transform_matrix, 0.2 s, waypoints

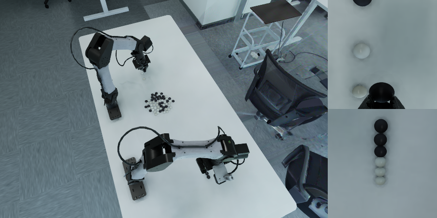R 359 -322 122, -1 0 -100, -100 0 1, 93. L 268 395 64, 13 8 -99, 99 4 13, 14. Camera 88 -423 994, 18 46 -87, 93 -37 0
right matrix: -0.004 -1.000 -0.012 0.359 -1.000 0.004 0.002 -0.322 -0.002 0.012 -1.000 0.122; gripper: 0.093
left matrix: -0.053 0.990 0.131 0.268 0.996 0.042 0.082 0.395 0.076 0.135 -0.988 0.064; gripper: 0.014

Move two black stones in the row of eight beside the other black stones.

right matrix: -0.006 -1.000 -0.011 0.358 -1.000 0.006 0.003 -0.321 -0.002 0.011 -1.000 0.123; gripper: 0.094
left matrix: -0.049 0.990 0.135 0.269 0.996 0.038 0.082 0.402 0.076 0.138 -0.988 0.064; gripper: 0.011
